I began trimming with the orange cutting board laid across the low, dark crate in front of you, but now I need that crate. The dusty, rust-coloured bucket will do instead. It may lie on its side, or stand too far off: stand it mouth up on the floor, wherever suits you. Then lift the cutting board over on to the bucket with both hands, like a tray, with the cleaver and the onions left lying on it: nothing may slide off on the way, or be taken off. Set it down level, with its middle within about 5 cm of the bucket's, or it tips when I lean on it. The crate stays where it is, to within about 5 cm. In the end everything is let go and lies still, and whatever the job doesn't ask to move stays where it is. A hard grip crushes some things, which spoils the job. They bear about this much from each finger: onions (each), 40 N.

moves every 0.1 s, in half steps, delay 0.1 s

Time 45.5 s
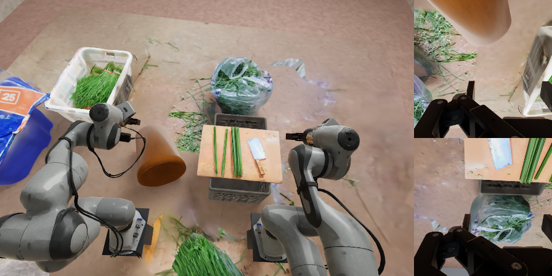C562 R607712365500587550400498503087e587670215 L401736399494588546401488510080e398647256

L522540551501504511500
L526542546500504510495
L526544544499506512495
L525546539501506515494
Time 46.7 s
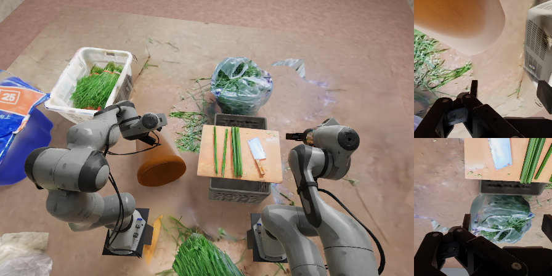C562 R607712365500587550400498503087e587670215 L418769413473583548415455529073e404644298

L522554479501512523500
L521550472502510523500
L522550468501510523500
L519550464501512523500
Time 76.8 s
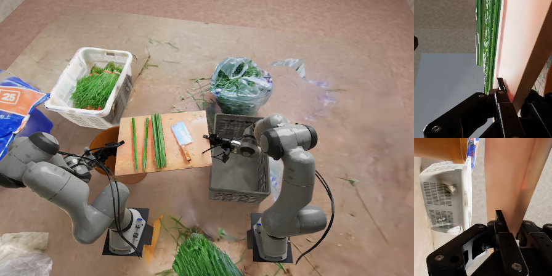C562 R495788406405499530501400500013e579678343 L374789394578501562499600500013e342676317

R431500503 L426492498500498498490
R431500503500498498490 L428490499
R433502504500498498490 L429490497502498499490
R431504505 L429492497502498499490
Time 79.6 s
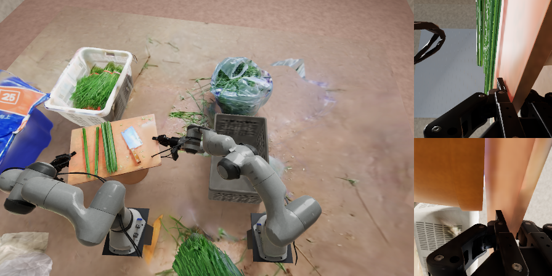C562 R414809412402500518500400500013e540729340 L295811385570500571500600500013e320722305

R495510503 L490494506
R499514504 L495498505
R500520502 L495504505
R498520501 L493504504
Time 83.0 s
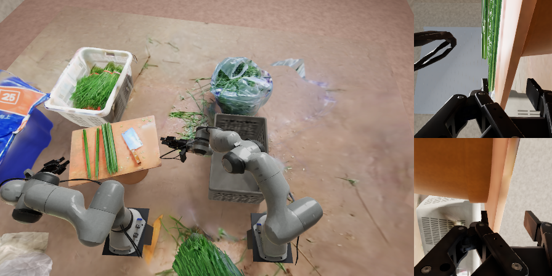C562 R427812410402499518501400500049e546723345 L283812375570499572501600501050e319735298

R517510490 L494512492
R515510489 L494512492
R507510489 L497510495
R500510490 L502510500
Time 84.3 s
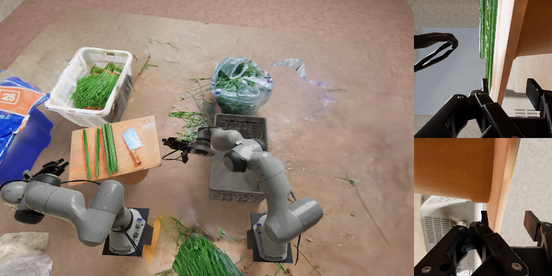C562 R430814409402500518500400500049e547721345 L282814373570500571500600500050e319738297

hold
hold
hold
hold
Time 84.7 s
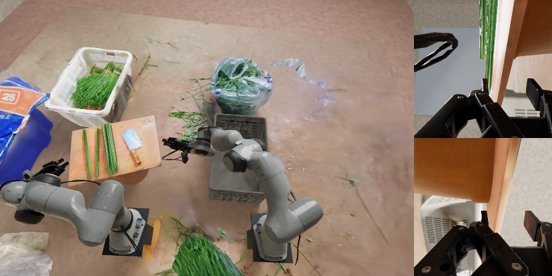C562 R430814409402500518500400500049e547721345 L282814373570500571500600500050e319738298

hold
hold
hold
hold
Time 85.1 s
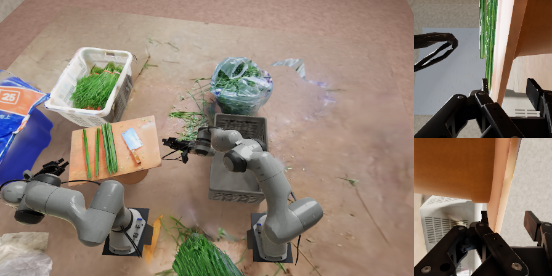C562 R430814409402500518500400500049e547721345 L282814373570500571500600500050e319738298

hold
hold
hold
hold
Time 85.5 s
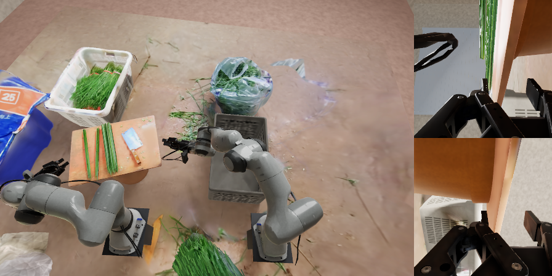C562 R430814409402500518500400500049e547721345 L282814373570500571500600500050e319738298

done
